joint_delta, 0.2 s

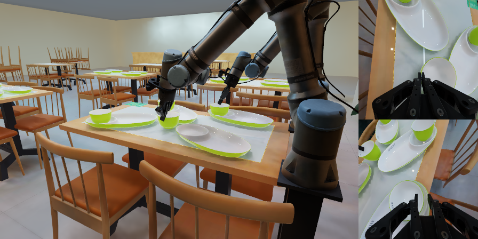R joints -89 -97 -136 -17 109 -13, 473 -290 76, 35 32 -88, 33 -92 -20, 31. L joints -83 -109 -115 -30 78 4, 610 135 73, 31 -19 -93, 0 -98 20, 4. Camera 66 962 382, 46 -83 -31, -88 -48 0

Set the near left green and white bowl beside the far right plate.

R500498499503500500499 L500496499503500500497
